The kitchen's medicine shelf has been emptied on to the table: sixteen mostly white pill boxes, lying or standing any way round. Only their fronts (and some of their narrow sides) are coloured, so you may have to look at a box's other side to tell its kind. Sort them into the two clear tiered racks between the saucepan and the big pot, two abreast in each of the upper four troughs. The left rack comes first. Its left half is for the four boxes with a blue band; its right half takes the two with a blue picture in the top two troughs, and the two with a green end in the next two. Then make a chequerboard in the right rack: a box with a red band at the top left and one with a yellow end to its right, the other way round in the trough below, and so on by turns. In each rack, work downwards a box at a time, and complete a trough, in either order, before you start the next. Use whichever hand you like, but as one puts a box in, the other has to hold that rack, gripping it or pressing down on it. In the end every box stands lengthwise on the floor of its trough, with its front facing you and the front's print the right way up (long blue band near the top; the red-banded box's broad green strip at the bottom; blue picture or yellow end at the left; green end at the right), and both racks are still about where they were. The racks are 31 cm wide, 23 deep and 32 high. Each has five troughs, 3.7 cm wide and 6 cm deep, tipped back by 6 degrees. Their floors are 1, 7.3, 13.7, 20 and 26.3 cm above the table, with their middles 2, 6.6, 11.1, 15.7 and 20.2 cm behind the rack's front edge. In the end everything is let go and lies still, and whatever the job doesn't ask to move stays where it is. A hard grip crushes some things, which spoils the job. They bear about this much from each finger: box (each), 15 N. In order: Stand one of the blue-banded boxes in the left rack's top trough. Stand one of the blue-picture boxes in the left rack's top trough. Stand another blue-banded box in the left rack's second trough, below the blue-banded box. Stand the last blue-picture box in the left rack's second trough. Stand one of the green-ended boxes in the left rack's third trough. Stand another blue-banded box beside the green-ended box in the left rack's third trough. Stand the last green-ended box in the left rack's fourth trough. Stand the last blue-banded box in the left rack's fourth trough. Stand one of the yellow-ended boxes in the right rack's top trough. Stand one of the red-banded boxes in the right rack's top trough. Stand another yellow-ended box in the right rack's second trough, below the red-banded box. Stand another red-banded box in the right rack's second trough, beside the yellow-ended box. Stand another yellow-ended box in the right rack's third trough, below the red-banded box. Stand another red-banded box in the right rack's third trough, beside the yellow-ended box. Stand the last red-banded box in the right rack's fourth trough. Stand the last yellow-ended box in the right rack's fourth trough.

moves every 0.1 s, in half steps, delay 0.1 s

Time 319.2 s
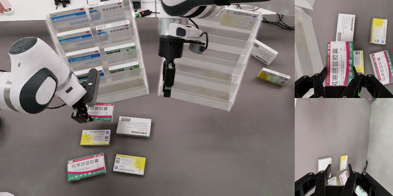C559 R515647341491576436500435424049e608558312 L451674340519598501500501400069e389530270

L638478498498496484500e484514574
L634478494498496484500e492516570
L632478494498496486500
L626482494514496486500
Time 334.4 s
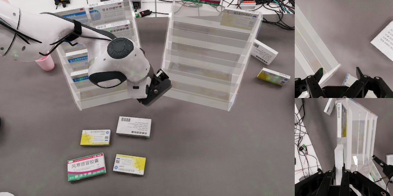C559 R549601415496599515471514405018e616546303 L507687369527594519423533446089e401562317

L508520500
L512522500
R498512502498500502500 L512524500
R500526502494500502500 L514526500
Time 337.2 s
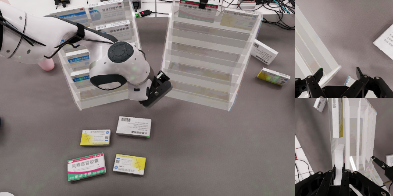C559 R549618416494600507470504405018e615551308 L509689369529594520424535446089e403564318

R504496498 L496518498
L496518498
L496518498
R498504502 L496518498
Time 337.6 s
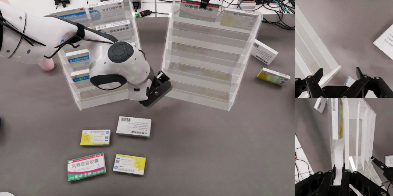C559 R550617415494600507470505405018e616550307 L509689369529594520424535446089e403564318

R498502502 L496518498
R496502502 L496518498
L496518498
L496518498
L496518498
L496518498
L496518498
L496518498
L496518498
L496518498
L496518498
R500500504500500500507 L496518498
R500500504500500500507 L496518498
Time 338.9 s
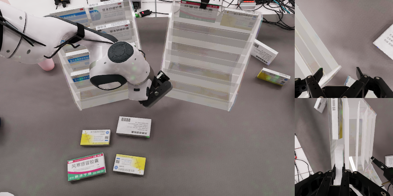C559 R549617415494600507470505405018e616550307 L509689369529594520424535446089e403564318

R500500502500500500506 L496518498
R498498502 L496518498
L496518498
L496518498
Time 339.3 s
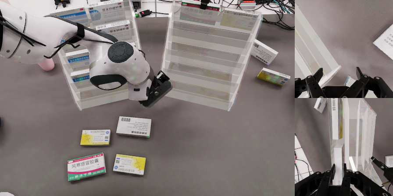C559 R549617415494600507470505405025e616550307 L509689369529594520424535446089e403564318

L496518498
L496518498
L496518498
L496518498
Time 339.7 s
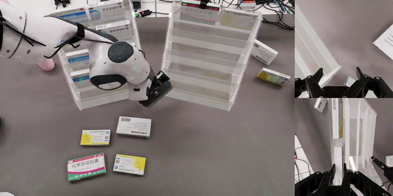C559 R549617415494600507470505405025e615550307 L509689369529594520424535446089e403564318

L496518498
L496518498
R500472486496498500500 L496518498
R496446474494498500500 L496518498
R496442472492498500500 L496518498
R486464454488496500500 L496518498
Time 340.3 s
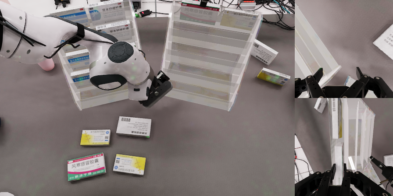C559 R549612414494600505471503404025e615550307 L509689369529594520424535446089e403564318

R476492436482492500500 L496518498
R470518422478490502500 L496518498
R466530416478490502500 L496518498
R468538416478492502500 L496518498
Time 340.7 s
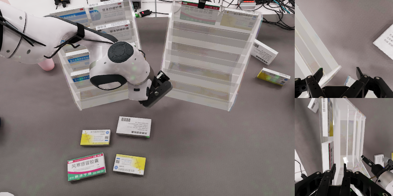C559 R545611406493600497474495404025e614550307 L509689369529594520424535446089e403564318

R472544414476492500500 L496518498
R476544416478492500500 L490490490496494502500
R478540422478492500500 L482462484494490502500
R484534434482492500500 L476446480492488502500
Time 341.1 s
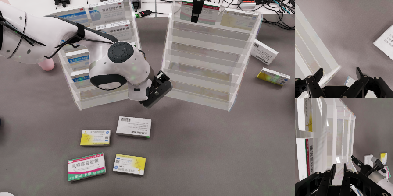C559 R539617395492599486478484404025e613550306 L509689369529594520424535445089e403564318

R484536430482492502500 L454442462488480502500
R480540424480492502500 L430438448484470500500
R478544416478492502500 L408446436482464502500
R476548412476492502500 L396452428482462502500
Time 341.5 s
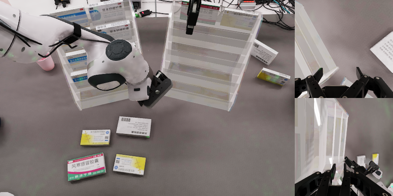C559 R534623384492596475483474405025e612551306 L506686363528595516432531433089e400560316

R474548412476492502500 L394458424484462502500
R474548412476490502500 L396462422484460502500
R476548412476490502500 L398466422484460502500
R476546412476492502500 L398468424484460502500
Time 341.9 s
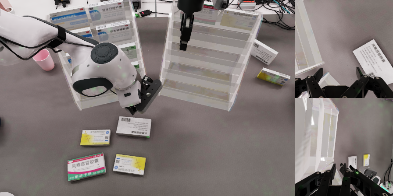C559 R529629374491593465487464408025e611552307 L496685354526596512445525420089e395553311

R476546412476492504500 L396468430484460502500
R476546412476492504500 L394470434486458502500
R476546412476492504500 L390472438486458502500
R476546412476492504500 L388476440488458504500
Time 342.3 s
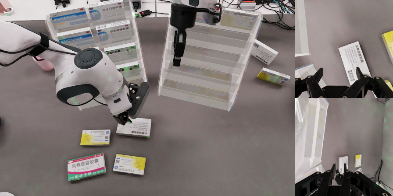C559 R523637361491587452492451413025e609554308 L484685343524597505464514408089e390545304

R476546412476492504500 L386478442488458506500
R476544412476492504500 L384480446490458506500
R476544412476492504500 L382482452490458508500
R474544412476492504500 L378484456492458510500
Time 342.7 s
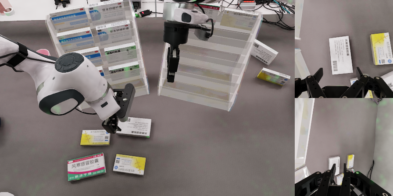C559 R518643351490582443497442418025e607556309 L473684335524597500481505402089e385540298

R486530434484494502500 L374488462494466510500
R496518458490496500500 L370494466498474510500
R504504476 L392500480504484510500
R508496484 L394512482508492512500
